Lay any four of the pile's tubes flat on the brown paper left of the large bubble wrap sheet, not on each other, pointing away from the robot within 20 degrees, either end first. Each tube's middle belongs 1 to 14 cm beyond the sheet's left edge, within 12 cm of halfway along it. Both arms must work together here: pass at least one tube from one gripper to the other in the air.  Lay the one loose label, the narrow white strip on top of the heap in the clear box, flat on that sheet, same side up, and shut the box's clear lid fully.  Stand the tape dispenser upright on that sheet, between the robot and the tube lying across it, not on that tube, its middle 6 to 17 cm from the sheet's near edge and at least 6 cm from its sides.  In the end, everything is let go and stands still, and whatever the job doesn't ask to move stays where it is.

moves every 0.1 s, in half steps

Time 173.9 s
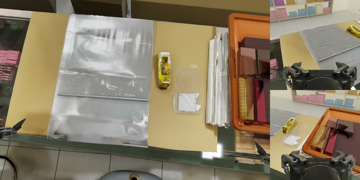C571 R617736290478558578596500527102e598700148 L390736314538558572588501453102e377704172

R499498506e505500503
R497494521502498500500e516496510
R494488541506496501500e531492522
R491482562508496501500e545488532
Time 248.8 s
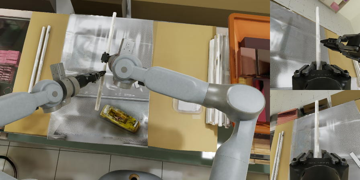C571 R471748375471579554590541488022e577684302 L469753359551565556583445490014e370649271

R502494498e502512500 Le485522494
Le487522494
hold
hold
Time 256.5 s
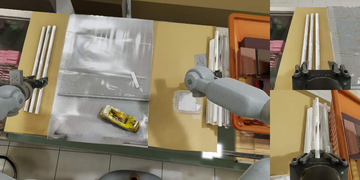C571 R590770364547578541588453490013e606659280 L392781365504578562600501493060e372644269

hold
hold
hold
L535492505499500492500e500500500
L625470512500500472500e503502504
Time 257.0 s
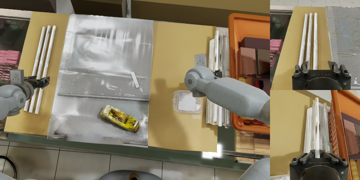C571 R590770364547578541588453490013e606659280 L398779366507578562600496494060e372644270

L733438515501504449500e503502510
L800408493499508436500e506504513
L805388468494510434500e506504513
L755392449492512445500e504504512
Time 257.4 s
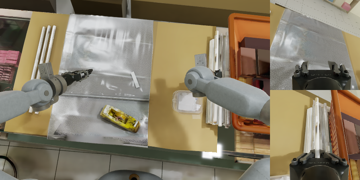C571 R590770364547578541588453490013e606659280 L448763365538571560590458492060e373645272

L663426456493512465500e503504508
L567470476496506486500e501502504
L513496494
hold
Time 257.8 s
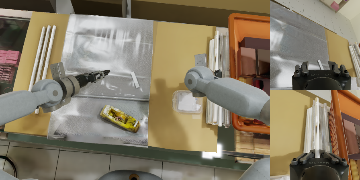C571 R590770364547578541588453490013e606659280 L468753359551566555583444490060e373645272

hold
hold
R473500510503498504490e493504507
R402498536509496517490e477514526
R303496563515494536490e455528549
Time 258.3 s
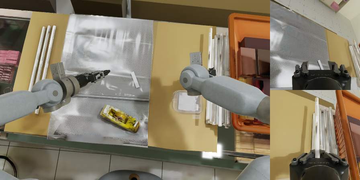C571 R577770369540580545591461489013e603661284 L469753359551566556583444490060e373645272

R215486572520492554490e435544564
R161472557520492566490e421558570
R288480527510494541490e449540542
R283470507504496544490e445544538
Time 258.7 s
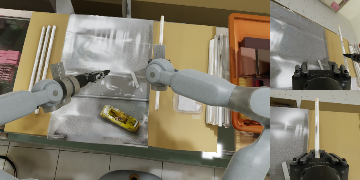C571 R524766378508583555599497490013e590669295 L469753359551566556583444490060e373645272

R229450499503502562490e430560545
R289454492503496546490e444542532
R334454484498500539490e455540523
R338450481494506543490e451546521
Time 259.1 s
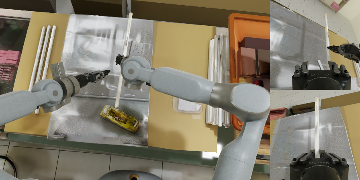C571 R482757377480581555595531489013e580678301 L469753359551566556583444490060e373645272

R353450475497500537490e456536518
R444480490498500514490e485516506
R492498499
hold
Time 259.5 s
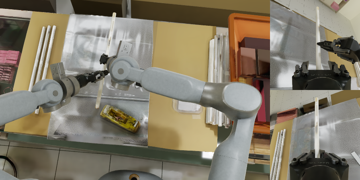C571 R469752375471579554591541488013e575682303 L469753359551566556583444490060e373645272

hold
hold
L500500500500500500460
L500500500500500500460
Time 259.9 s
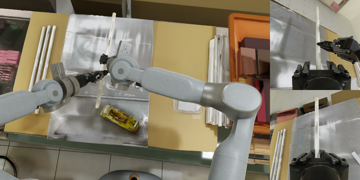C571 R469752375471579554591541488013e575682303 L469753359551566556583444490040e373645272

L500500500500500500460
L500500500500500500469
L500500500500500500481
L500500500500500500487
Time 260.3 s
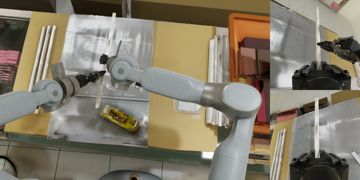C571 R469752374471579554591541489013e575682303 L468754360551566556583445490014e373645272

L500500500500500500487
L500500500500500500487
R500500500500500500514
R502498500500500500510
R506490499500500500508 Le485520492
R510480499e512518496 Le480526491
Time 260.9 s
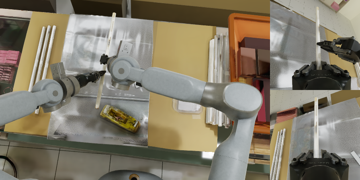C571 R470751374472579554591540488022e576682302 L468754360551566556583445490014e372647272

R510474501e514520496
R506478497
R508480499500500500540
R508478499500500500540 Le480528491
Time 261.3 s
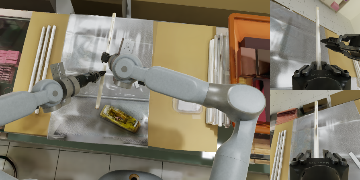C571 R471747374471580554591540488042e578684302 L468754359551566556583445490014e371648272

R508478501502500500540 Le478532489
R508480501502500500538e510508497
R506482499500500500527e508512497
R504486497498500502514
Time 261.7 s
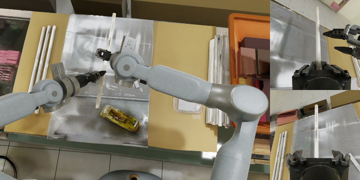C571 R473744374472579554591540488087e579684301 L469754359551566556583444490014e369651271

R504488499
R506490499 Le485524492
R504488499 Le485526492
R504488499
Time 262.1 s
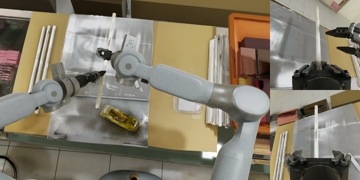C571 R474742374471579553591541488090e580684301 L469754359551566556583444490014e367654270

R504488501
R506488501
R506488499e504508497
R504488499e504510499 Le489518494
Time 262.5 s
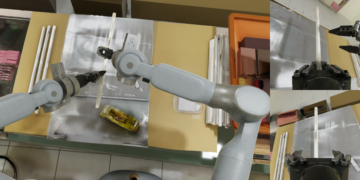C571 R475740374471579554591541488090e581684301 L468753360551566556583445490014e367654270

R502490498 Le489520494
R504490499
R506490499
R504488501
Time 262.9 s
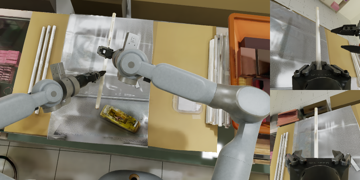C571 R475738373471579553591541488090e581684300 L469754359551566556583444490014e366656269

R502492502
R500496502
R502498500
hold
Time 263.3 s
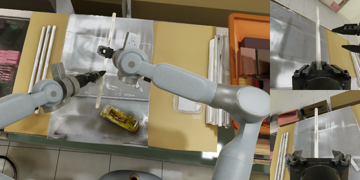C571 R475738373471579553591541488090e581684300 L469753360551566556583445490014e366657269

L473516508501498508490e500500498
L401558525506496525490e497496492
L308602540509492547490e496492486
L240622536507490562490e496488484
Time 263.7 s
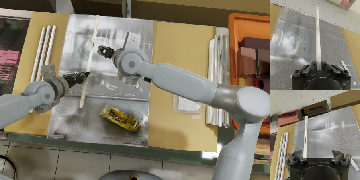C571 R475738373471579554591541488090e581684300 L449765363537571559591461489014e366656268

L220610519503490564490e497488482
L249582500502492556490e498490484
L331548494502496538490e499494490
L429518496500498514490e499498496
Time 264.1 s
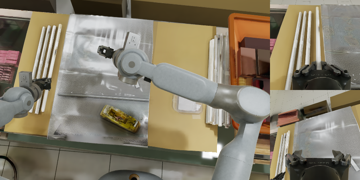C571 R476738373471579554591541488090e581684300 L400783364505579561600500492014e365654265

L484500502
L499496504
hold
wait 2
L500508500
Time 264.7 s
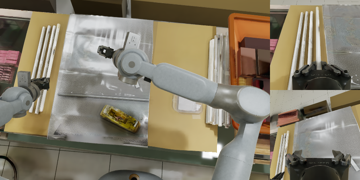C571 R476738373471579554591541488090e581684300 L399783365504579562600500493014e365654265

L500518500
L500524498
L498522500
L498518500
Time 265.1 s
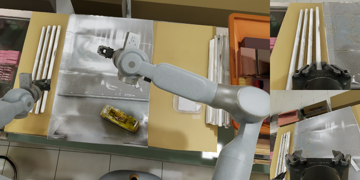C571 R476738373471579554591541488090e581684300 L399787365504579562600500493014e365656267

L500514500
L502510502
L500506502
L498502500500500502514
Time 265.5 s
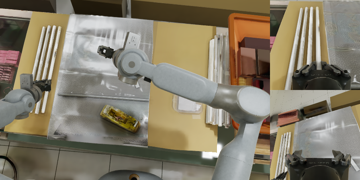C571 R476738373471579554591541488090e581684300 L399789365504579562600500493015e365657268

L500500500500500502511
L502500500500500500509
hold
hold
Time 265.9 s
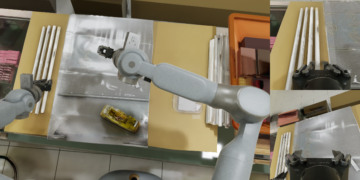C571 R476738373471579554591541488090e581684300 L399789365504579562600501493024e365657268

hold
hold
L502492500
L502482500
L500476500
